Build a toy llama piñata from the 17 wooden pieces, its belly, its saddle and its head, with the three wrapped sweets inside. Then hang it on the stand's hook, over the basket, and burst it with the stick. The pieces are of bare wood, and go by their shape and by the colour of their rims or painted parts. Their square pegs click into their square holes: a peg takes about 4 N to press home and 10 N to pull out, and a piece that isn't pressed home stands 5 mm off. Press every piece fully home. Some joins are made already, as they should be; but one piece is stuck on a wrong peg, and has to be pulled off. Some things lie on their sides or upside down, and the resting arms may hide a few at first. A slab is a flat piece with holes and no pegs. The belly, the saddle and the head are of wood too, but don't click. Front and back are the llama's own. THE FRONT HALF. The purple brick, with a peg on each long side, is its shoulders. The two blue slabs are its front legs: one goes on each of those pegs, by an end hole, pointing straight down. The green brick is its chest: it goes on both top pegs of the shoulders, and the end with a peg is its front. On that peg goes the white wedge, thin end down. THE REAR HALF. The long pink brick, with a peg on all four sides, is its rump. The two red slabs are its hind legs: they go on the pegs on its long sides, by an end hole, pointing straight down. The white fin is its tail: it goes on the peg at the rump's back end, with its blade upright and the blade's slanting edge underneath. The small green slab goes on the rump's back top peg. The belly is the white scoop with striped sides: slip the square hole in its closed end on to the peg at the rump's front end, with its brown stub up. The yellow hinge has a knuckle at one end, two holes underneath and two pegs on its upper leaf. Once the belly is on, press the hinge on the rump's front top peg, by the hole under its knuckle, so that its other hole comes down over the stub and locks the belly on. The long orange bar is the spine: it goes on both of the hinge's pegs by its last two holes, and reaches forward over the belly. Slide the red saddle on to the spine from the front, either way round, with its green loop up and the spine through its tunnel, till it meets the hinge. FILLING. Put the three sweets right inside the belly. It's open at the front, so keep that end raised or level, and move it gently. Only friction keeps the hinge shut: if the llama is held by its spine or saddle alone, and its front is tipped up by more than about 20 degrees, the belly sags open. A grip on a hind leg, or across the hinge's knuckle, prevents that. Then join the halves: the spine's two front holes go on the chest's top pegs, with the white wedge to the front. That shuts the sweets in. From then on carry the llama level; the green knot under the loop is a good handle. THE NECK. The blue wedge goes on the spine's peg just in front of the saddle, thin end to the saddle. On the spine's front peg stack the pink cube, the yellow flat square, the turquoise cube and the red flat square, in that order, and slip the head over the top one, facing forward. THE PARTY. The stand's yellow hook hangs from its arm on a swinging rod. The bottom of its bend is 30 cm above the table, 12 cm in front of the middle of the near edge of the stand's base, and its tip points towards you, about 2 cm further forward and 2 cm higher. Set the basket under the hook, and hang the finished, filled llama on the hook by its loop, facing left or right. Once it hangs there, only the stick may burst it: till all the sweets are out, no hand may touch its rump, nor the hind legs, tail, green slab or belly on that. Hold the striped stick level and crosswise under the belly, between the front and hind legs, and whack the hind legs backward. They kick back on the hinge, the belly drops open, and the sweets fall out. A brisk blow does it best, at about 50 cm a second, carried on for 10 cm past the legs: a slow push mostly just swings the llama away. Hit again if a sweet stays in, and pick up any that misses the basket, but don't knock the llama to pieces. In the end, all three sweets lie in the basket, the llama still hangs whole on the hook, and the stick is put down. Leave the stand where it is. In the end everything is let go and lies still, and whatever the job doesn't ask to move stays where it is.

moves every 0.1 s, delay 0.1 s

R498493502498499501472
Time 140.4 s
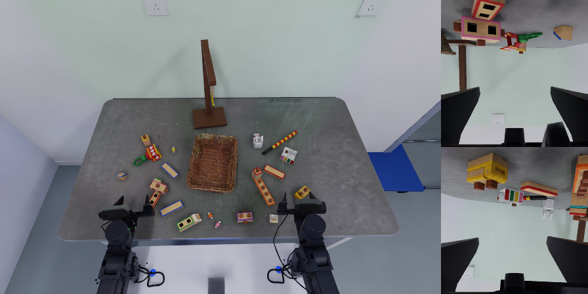C556 R573706332507525597400507505088 L417706329497522597400504496088

R497486505496499501472
R496478511495498502484
R496476515494499503500
R494476522493499504500
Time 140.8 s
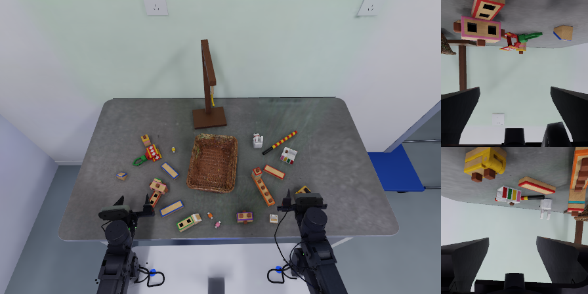C556 R572701335505532595400507503061 L417706329497522597400504496088

R492479527493499504500
R491483531493499504500
R491486534493499504500
R494491523496500503500
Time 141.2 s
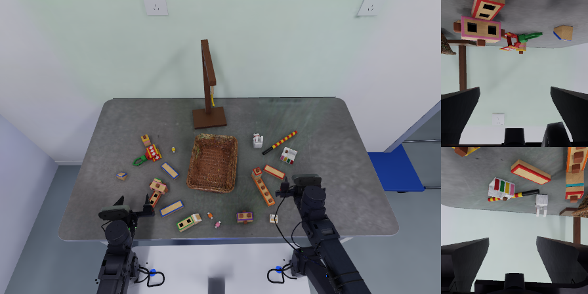C556 R569694345501542591400503500061 L417706329497522597400504496088

R493496523496500502500
R491498530494500502500
R492498527495500502500
R491501528496500502500
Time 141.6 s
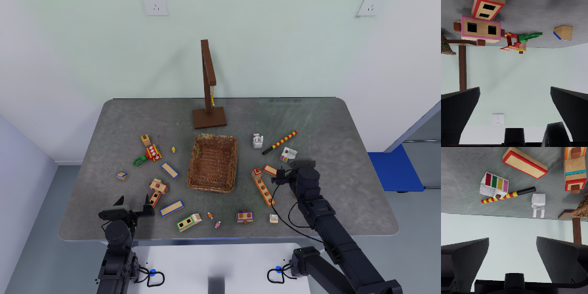C556 R565692356500549587400502499061 L417706329497522597400504496088

R489504532495500502500
R489505531495500502500
R489508530496500502500
R488512531496500502500
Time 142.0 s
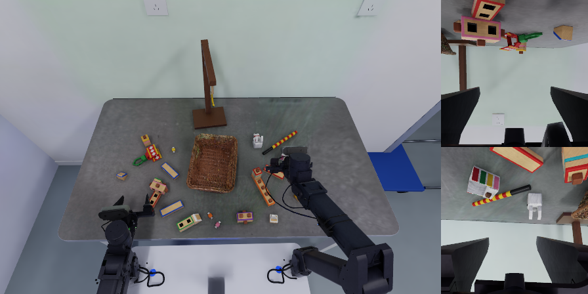C556 R561694367498555583400500498061 L417706329497522597400504496088

R488514532495500502500
R487516531495500502500
R486518530495500501500
R486522528495500501500
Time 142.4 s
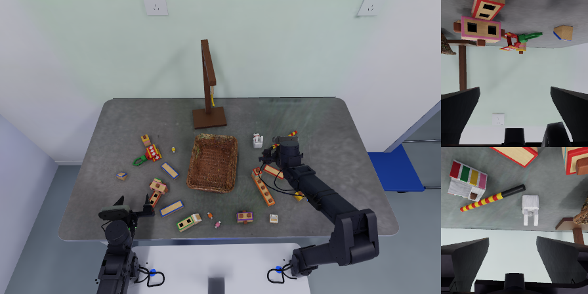C556 R556700379497561579400499497061 L417706329497522597400504496088

R487523527495501501500
R487525526496501501500
R489524524496501501500
R492516516
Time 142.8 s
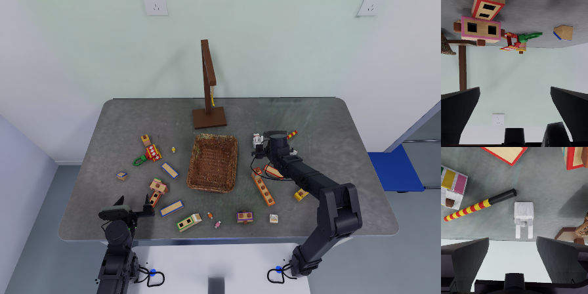C556 R551709389497566575400499497061 L417706329497522597400504496088

R495514513
R495514513499501501500
R495515512
R496512510498500501500
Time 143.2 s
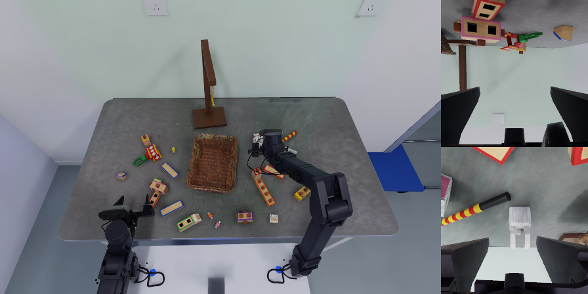C556 R549714394497568573400498497061 L417706329497522597400504496088

R497510509
R497510507
R497511506
R497509506
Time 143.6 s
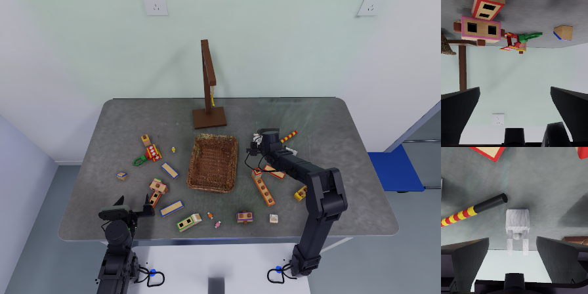C556 R548717397497569572400498497061 L417706329497522597400504496088

R497508506499501501500
R498508506
R498507504
R499506501
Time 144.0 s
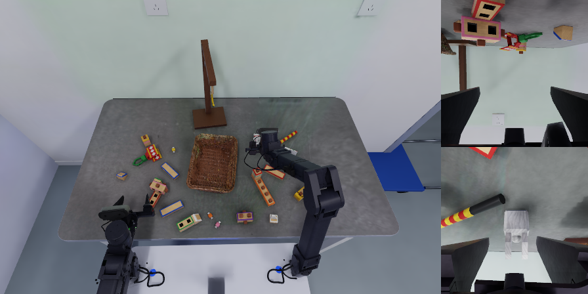C556 R547719399497569572400498498061 L417706329497522597400504496088

R499504501
R499504501
R499504501
R499504500
R499505500
R499505500
R499504500
R499504501
R499505500
R499505500
R499504500
R499505500
R499505500
R499504501
R499504500
R498509504
R497512507498499500500
R497513507
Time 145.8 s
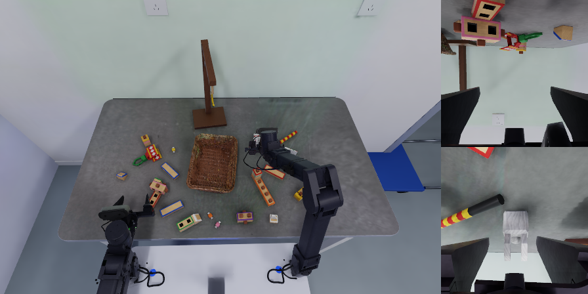C556 R547720400497569572400498498061 L417706329497522597400504496088

R498510505
R498510505
R499509506
R499509506
